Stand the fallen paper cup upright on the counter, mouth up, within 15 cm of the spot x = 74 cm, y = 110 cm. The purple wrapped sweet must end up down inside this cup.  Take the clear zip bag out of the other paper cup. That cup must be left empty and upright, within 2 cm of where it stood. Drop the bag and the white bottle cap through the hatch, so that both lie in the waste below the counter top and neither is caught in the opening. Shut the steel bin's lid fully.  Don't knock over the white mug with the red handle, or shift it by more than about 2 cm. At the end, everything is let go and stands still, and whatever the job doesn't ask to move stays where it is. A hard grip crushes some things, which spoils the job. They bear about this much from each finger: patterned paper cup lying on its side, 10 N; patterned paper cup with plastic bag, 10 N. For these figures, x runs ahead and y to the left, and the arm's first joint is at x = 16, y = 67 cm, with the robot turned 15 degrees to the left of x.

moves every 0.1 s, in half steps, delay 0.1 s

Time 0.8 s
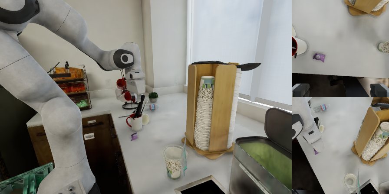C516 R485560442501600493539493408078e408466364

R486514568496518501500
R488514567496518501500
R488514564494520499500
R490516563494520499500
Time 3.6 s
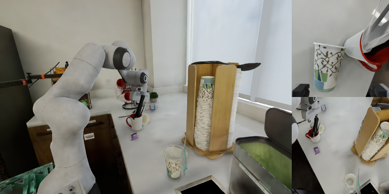C516 R483599521481594473437467430078e458501430

R512514513498508501500
R508508511498508501500e486518518
R507512512498508501500e481520522
R506514511497506500500
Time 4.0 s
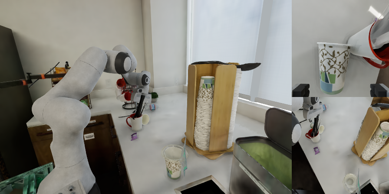C516 R485602524478594473432466435078e458506434

R504512509497506500500
R510510507498506501500
R509510508498506501500
R505508506e480516517
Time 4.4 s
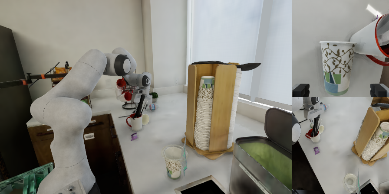C516 R486604525477593473429465438078e456509437

R501502504e478508514
R498500504
hold
R506502498
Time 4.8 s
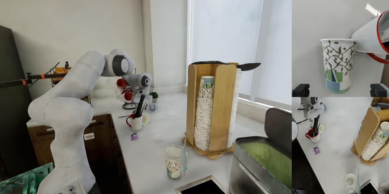C516 R486605526477593472429465439078e454511438

hold
hold
hold
hold
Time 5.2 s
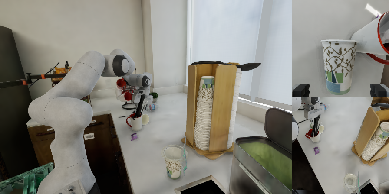C516 R486605526477593472429464439078e454511438

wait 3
R499524488500502500500
R497546480
R495560476500504500500
R494546485e482502509
R493530490e476502511
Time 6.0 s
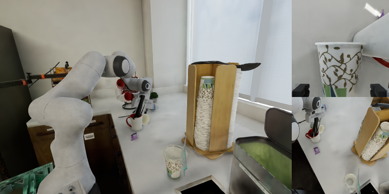C516 R486614522476593472428464441078e454512439

R493514498
R494516495
R500518493
R497520492
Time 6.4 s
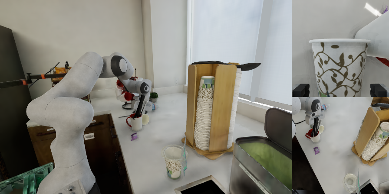C516 R485618521477593472428464441078e451513440

R493518498e477504510
R493512498e473502511
R495512496
R496514495
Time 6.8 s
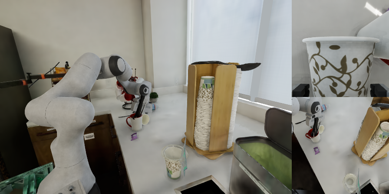C516 R484621521477593472428464441078e449514442

R504512495
R499504498503500500493
R496500501503500500493e488498504
Re490498503
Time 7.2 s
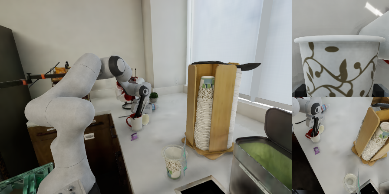C516 R484623520477593472428464441072e448514442

hold
hold
hold
hold
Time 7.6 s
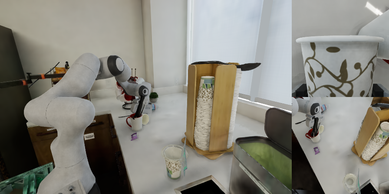C516 R484623520477593473428465441071e447514442

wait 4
R504470512
R508442524
R511420532
R512426529
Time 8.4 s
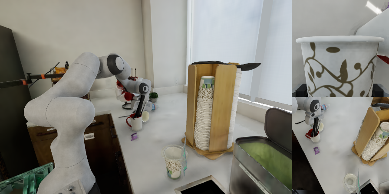C516 R484615523476594474428465440071e447512442

R509466516
R504494505e493510508
R502510499e490510507
R498504501
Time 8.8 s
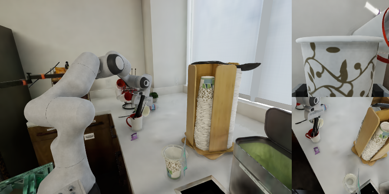C516 R486608526476593473428464441071e447512442

hold
hold
hold
hold
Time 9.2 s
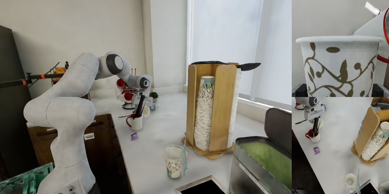C516 R486608526476593473428465441071e447513442

hold
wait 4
R531504504493494488500
R559508508489488476500
R567510512487484470500
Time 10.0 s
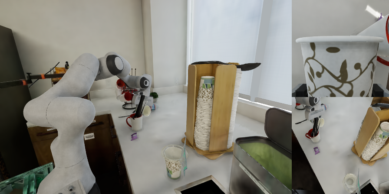C516 R490609526483594470428467439071e446515443

R558508511487484470500
R552500506486482468500
R545500503486482468500e474542519
R537500499486484468500e466532515
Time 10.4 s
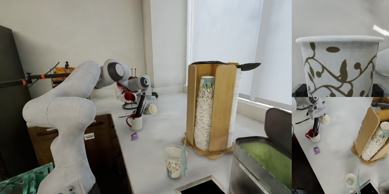C516 R502610528509591460429478433071e445525447

R530500500487484467500
R528500501487482467500
R532498496487482467500
R526500495486484468500
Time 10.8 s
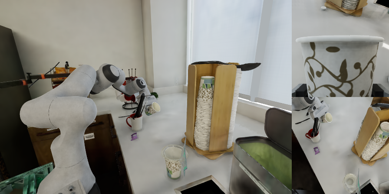C516 R509610528536581454434487426071e439530450

R522500496486484468500
R522500499486484468500
R522500499489482468500e452526509
R519498498489482468500e446528508
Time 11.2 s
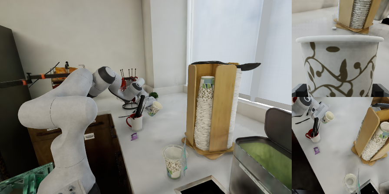C516 R513609528559565452441494419071e432535451

R515498496487482467500
R514502495486484468500
R520502497486484468500
R516516498487484470500
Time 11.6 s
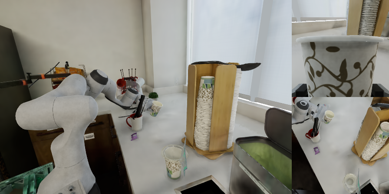C516 R516609527578544456451498413071e423541452

R512528499490484470500e466562498
R506524498495490484500e473548498
R503518498498496494500
R504512499
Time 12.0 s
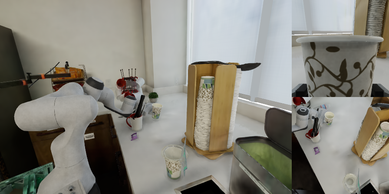C516 R518614527588527461460500408071e418551452

R507516500
R505524496
R503518498499500498500
R502514499
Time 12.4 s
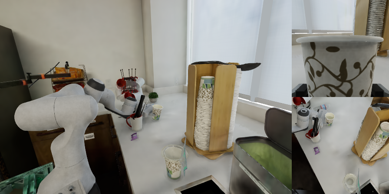C516 R518617527588527461460500408071e419553452

R502514499
R503516498
R505514496e499516498
R505512496e499514498
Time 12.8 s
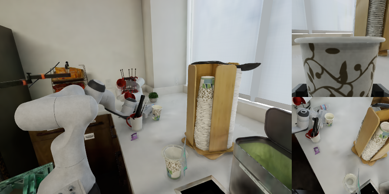C516 R518618528589526461460500408072e420555451

R503506498
hold
R502504499
R502504499
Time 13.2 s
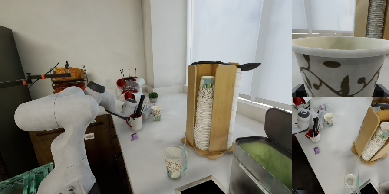C516 R518619527589525461460500408072e420557451

R502504499
R502504499
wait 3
R500502500500500500506
R500500500500500500506
hold
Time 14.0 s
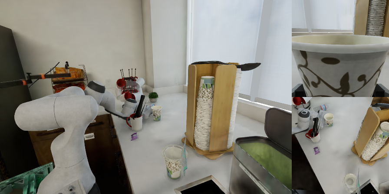C516 R518620527588527461460499408075e420557451

R501494502
hold
hold
R473490511
R449484521
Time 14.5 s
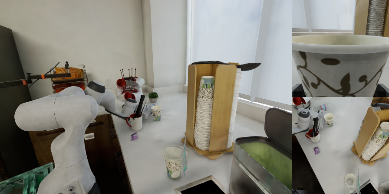C516 R518620528588526461460500408076e419556451

R427474523503502500500
R432472514505504504500
R446466498508506507500
R448462487510506510500
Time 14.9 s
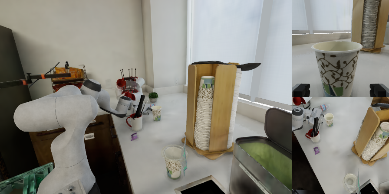C516 R505614532588528461459501409076e413552451

R435450471517510512500
R427440463522512516500e409424476
R424430450524516519500e405416464
R429426446527516519500
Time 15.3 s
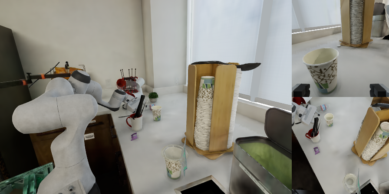C516 R491603527581541458451509413076e400538448

R433428438527516522500
R437426440530516523500
R441430439530518523500e435428437
R443436441528516521500e434448432
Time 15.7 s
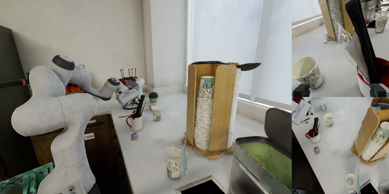C516 R477587515567562460438518424076e386518437

R449446443527516519500
R455452444527516519500
R469454449528516521500e471450439
R470458450528516521500e465468441
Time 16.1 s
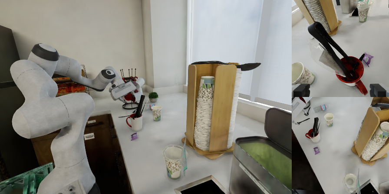C516 R467576504552578466426522436076e377506424

R469470453527516519500
R475476454527516519500
R490480457530516523500e482476453
R494486459530518523500e475492461
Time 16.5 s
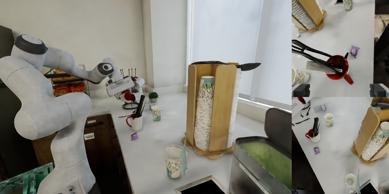C516 R462569495536591478416522451076e373498413

R498500464529516518500
R502508466529516518500
R516514465531516521500e497488480
R523520465530516523500e500494490
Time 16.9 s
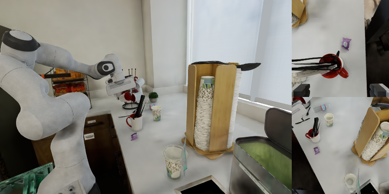C516 R462569488520598495407517467076e371495406

R525536466527516519500
R522548463526516518500
R523552460524512515500
R520554460520510513500e522482503
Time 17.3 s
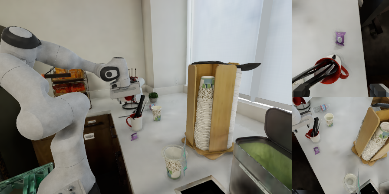C516 R468576480506599512402508481076e373492405

R515558466514508509500e518492511
R516562468513506508500
R517562467509504506500
R516560465509504506500
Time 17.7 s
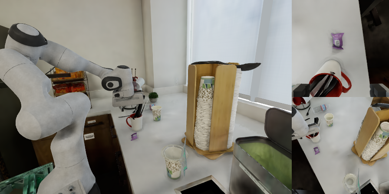C516 R471588473500598522401503487076e378489407

R516562468507504502500
R511564469507502502500
R507538482
R506532485
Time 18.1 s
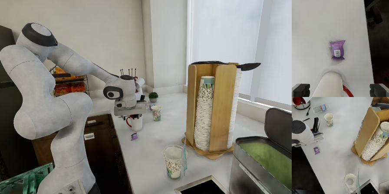C516 R474600466498597526401501490076e384488412

R505532486
R506544478501502502500e528500524
R509524488e522498516
R505516494
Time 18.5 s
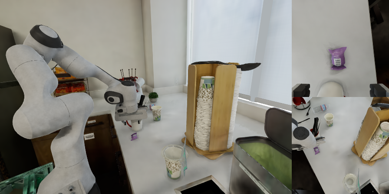C516 R475606462497596527400500490076e387488416

R501518494
R500524490
R506518491
R505514494
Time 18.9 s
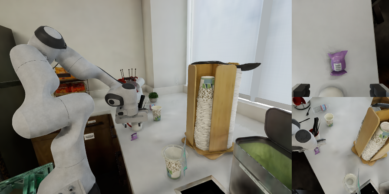C516 R475610461497596527400500490076e389489418

R504514495
R502514496
R504514495
R503510498
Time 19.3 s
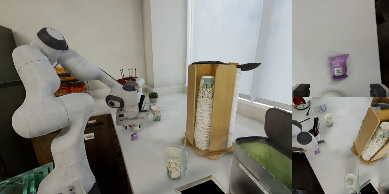C516 R476612459497596527400500490076e390490420

R502504499
hold
hold
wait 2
R499528506500500500481
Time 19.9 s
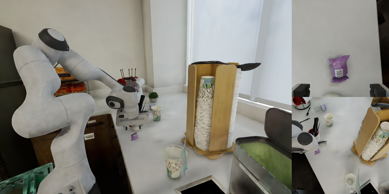C516 R476613459497596527400500490076e390492422

R498554511500498500481
R501566514500498500492
R504552515502498499511
R501540514
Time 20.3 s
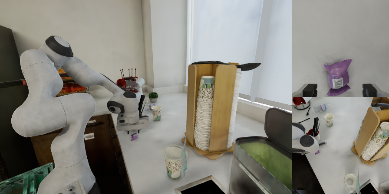C516 R476623461497596527401500489058e391498428

R498540511e514522525
R506532508500500500490e517518522
R512518506500500500490
R517506500
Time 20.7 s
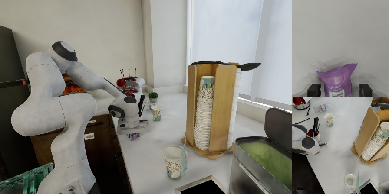C516 R476629463497596528401500489046e392503432

R515504496
R521502494500508500500
R524500495500514500500
R530502490500524500500
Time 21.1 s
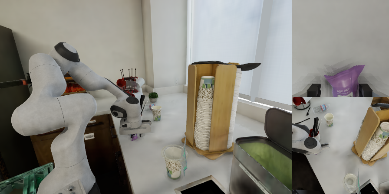C516 R480630462498596528400500493049e395504434

R534502489500534500500
R541502484500536500500
R541502481500534500500e531498511
R542504476500532500500e534498512
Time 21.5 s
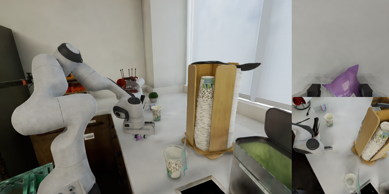C516 R487629459505596528401500517049e398505436

R539502475500530500500
R523502487500516500500
R519502488499514498500
R519502486498518501500
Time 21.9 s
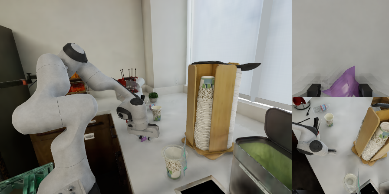C516 R494630454510596526406500534049e403505438

R523502480498518501500
R513502488500510500500
R510502490500508500500
R507502492500508500500e511496502
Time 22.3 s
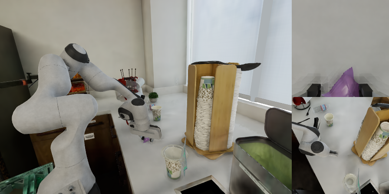C516 R498630451512596525410500544049e405505439

R512502489500510500500
R512500489500510500500
R510500490500508500500
R508500491500508500500
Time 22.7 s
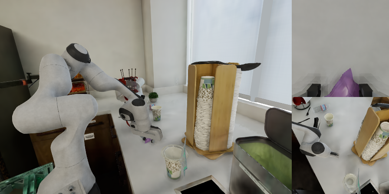C516 R500630449514596524413500550049e406505439

R505502494
hold
hold
hold
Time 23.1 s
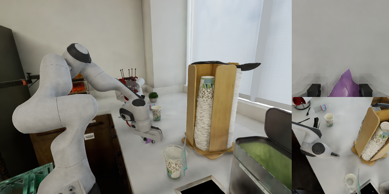C516 R501630448515596524415500553049e407505440

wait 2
R500500500500500500529
R500500500500500500529
R500500500500500500518
hold
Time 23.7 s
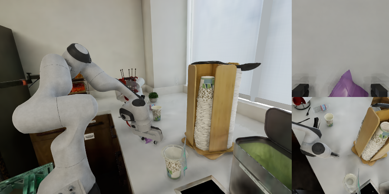C516 R500630448515596524415500553079e407505440

hold
hold
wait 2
R496468498
R492438493497498500500
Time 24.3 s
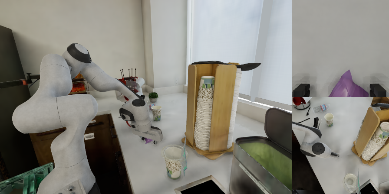C516 R501629448515596524415500552077e407504439

R489432498491488502500
R485454506484478502500e491456464
R490476513478474501500
R491478514480474500500
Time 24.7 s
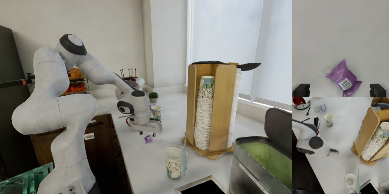C516 R499619449512598518409504542077e405495432

R491478514481476502500
R490480513481476502500
R491480512481478502500
R493482510484480502500
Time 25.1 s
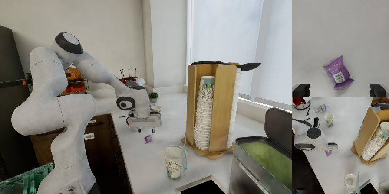C516 R497615452510599507403508523077e402494430

R495490504488464501500
R500496500492448499500
R502500496494434499500
R502500496492422499500e536468485
